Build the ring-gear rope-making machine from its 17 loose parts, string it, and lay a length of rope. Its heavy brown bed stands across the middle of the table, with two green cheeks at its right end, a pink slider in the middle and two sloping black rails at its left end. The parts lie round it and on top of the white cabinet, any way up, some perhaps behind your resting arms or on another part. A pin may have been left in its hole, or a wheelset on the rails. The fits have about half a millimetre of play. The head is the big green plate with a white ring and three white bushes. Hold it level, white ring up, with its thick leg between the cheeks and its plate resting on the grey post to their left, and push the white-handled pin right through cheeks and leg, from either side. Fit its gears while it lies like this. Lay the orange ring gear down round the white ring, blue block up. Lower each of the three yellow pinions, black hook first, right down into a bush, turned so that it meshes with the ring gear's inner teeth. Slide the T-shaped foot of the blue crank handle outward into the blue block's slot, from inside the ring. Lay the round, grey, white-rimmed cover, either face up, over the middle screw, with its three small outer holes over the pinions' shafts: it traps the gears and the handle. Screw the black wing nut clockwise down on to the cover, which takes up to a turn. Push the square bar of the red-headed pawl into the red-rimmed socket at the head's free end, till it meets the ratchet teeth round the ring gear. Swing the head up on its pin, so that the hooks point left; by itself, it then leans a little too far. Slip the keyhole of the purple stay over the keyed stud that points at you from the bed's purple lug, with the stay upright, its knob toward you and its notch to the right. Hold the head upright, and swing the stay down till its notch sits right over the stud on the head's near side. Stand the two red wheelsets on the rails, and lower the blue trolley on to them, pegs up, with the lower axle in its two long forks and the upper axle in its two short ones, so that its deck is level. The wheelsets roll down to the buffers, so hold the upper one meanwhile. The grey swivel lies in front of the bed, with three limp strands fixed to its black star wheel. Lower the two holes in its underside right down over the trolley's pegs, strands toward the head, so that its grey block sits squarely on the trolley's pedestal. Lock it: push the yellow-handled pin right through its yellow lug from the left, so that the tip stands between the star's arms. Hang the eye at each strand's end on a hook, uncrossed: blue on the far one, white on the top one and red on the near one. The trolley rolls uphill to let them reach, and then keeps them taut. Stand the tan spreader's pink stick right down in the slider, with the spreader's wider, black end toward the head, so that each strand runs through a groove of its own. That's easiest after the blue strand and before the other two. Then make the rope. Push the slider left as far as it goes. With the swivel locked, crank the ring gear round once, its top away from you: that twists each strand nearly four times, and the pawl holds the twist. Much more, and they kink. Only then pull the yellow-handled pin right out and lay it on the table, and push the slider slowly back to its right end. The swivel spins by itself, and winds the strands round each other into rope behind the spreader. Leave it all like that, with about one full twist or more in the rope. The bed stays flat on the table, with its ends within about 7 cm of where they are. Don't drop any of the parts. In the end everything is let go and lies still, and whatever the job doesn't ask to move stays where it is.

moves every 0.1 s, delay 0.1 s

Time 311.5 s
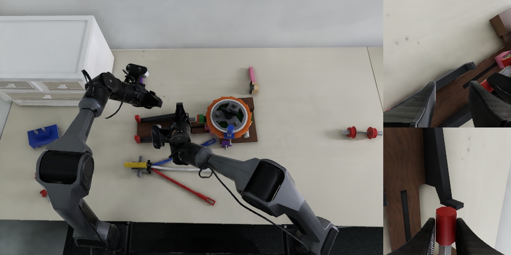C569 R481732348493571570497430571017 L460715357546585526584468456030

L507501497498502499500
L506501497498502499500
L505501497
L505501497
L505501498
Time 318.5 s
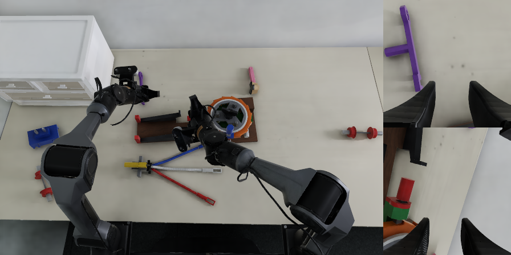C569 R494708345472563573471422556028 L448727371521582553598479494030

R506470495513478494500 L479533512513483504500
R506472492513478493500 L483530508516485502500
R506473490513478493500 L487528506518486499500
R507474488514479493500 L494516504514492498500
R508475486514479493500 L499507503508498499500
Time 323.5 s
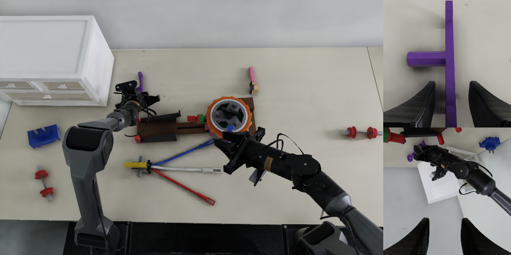C569 R510684313421539548440469427028 L441749381504569572597481513030

L498497504
L498496504
L498496504
L498496504
L498497503
L498498502
L498499501
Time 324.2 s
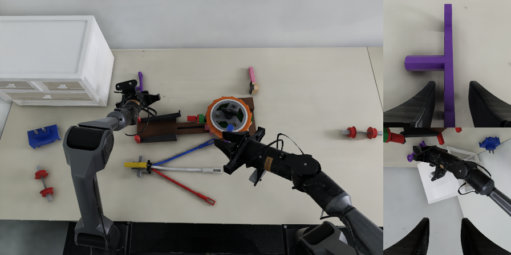C569 R510684313421539548440469427028 L441749382504568573597481513030

hold
hold
L500499500500500500470
L500500500500500500470
L500500500500500500485
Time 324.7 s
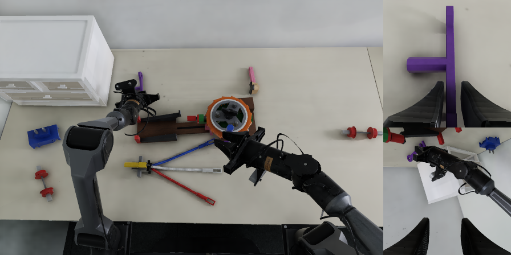C569 R510684313421539548440469427028 L441749383504568573597481513011

L500500500500500500493
L500500500500500500493
L500500500500500500493
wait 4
L501488500
L501476500
L510466498501498496493
L520461496502496491493
L523466495502495489493
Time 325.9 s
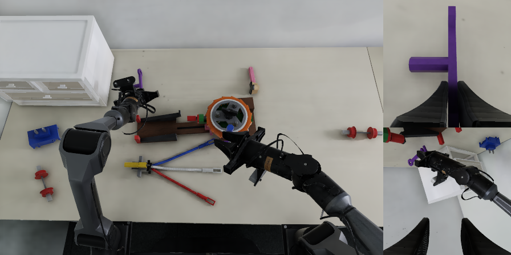C569 R510684313421539548440469427028 L441742383504567574597478515008

L530470490502495487493
L533473487502495485493
L531478486501495485493
L531477485501494483493
L532476484501494482493
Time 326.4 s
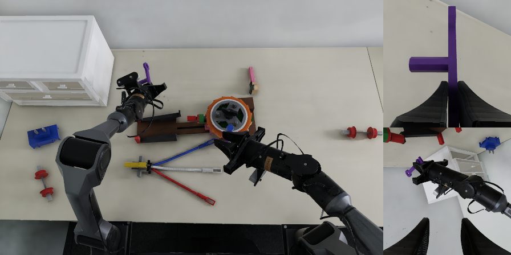C569 R510684313421539548440469427028 L452730381510562577590461520008

L528478485501494484493
L528477484501494483493
L529475482501494482493
L525478484501495484493
L526477483501495483493
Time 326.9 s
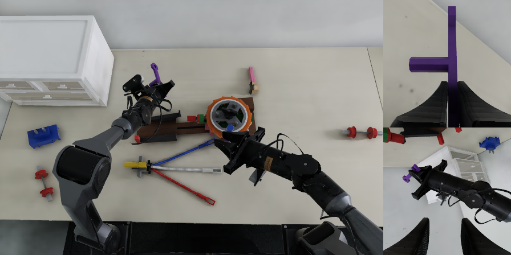C569 R510684313421539548440469427028 L463721375517558580577442526008

L527476480501495482493
L523480483500496485493
L523478480500495483493
L524477478499495482493
L520482481499496485493
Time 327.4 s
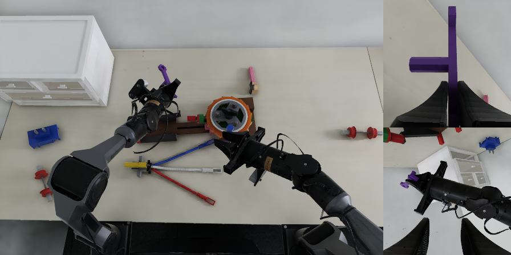C569 R510684313421539548440469427028 L473712369523553581560426531008

L521481479499496483493
L522479475498496481493
L517483480498497485493
L518482478497497483493
L519481474497496481493
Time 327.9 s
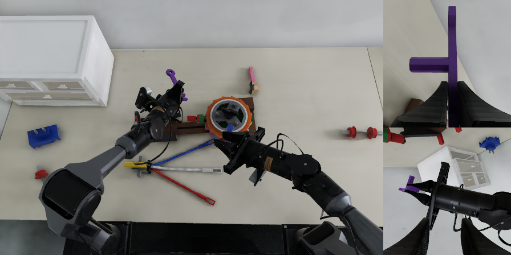C569 R510684313421539548440469427028 L481704361530548582540415535008

L522479468496496478493
L522477467495496476493
L520478466494496476493
L519479466493496476493
L517481465492497476493
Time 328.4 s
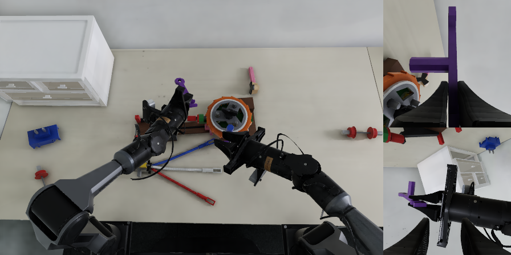C569 R510684313421539548440469427028 L490695350539542582511410542008

L515482466492497476493
L513483465491498477493
L512484465491498477493
L511485465490498477493
L510487466489498478493
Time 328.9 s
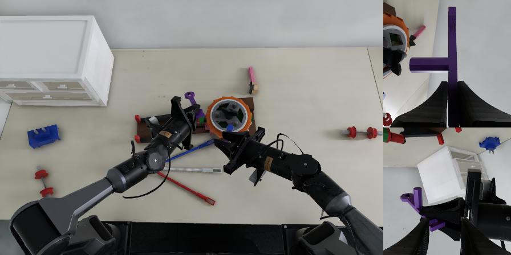C569 R510684313421539548440469427028 L496687337549537579479417551008

L506492476492499485493
L504494479493499487493
L503495479493500488493
L504494478493500488493
L503496483494500491493
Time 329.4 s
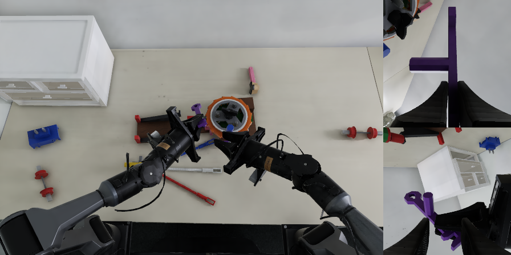C569 R510684313421539548440469427028 L499682327555533577461429559008

L502498486495500492493
L501499487495500493493
L501499487495501493493
L502498487496501494493
L502499487496501494493
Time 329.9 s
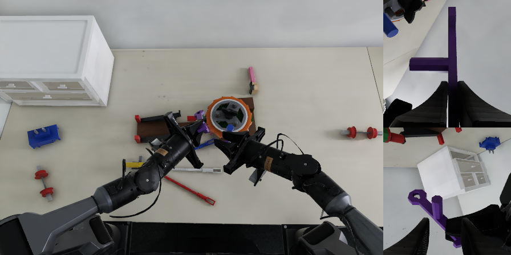C569 R510684313421539548440469427028 L499680323557532575452438562008

L502499487496501495493
L501500488496501495493
L501500491497501497493
L500502494
L500502496
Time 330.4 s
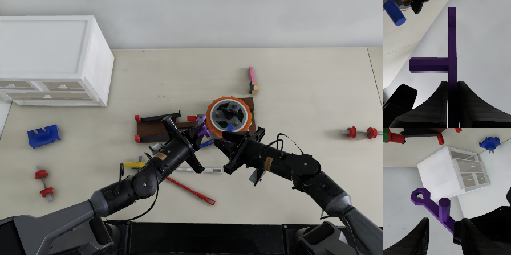C569 R510684313421539548440469427028 L500679320560531574449444565008

L501502496
L501502496
L501502496
L501502496
L501502497
L501501498
hold
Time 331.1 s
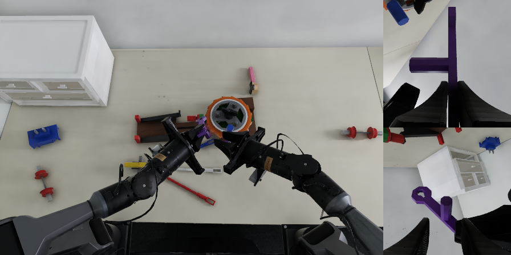C569 R510684313421539548440469427028 L500680319560531574449444565008

hold
R492503504
R486505508
R484506510
R485504511
